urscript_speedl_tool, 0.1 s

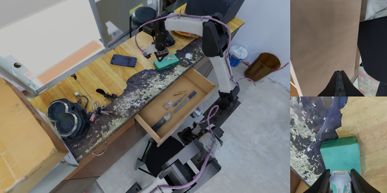R 83 675 598, 2 100 -1, -31 1 95, 24. L 189 813 181, -41 81 42, 54 59 -60, 0. Camera 764, 0 89 45, 100 0 0

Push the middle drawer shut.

speedl(in_tool([-0.001, -0.004, 0.002, 0.00, 0.00, 0.00]), a=5) # right
rq_move(208) # right
speedl(in_tool([0.004, -0.002, -0.005, -0.03, 0.01, -0.01]), a=5) # left
rq_move(255) # left
